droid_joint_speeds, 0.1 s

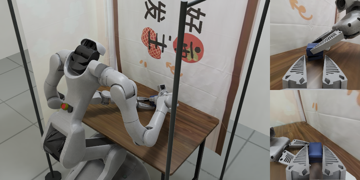R joints -57 -24 -2 -121 -4 -43 57, 502 -63 62, 46 69 -55, 83 -56 0, 64. L joints 72 21 23 -115 -6 13 -9, 478 -47 18, 75 -59 -31, -62 -78 -1, 82. Camera -836 -997 1244, 63 53 -56, 64 -77 0

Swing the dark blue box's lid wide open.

[0.01, 0.00, 0.00, -0.02, 0.00, -0.03, 0.01, 0.50, 0.00, 0.00, 0.00, 0.00, 0.00, 0.00, 0.00, 0.30]
